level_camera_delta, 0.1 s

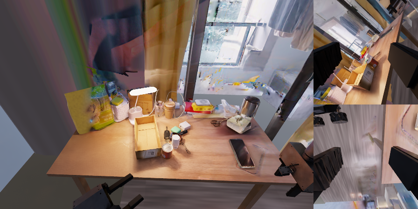R 518 600 313, 0 100 0, 10 0 99, 72. L -76 515 250, 78 -5 62, 40 79 -45, 72. Base. Camera 688, 0 57 82, 100 0 0

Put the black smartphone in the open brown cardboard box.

R500500500 L500500500 B508505500
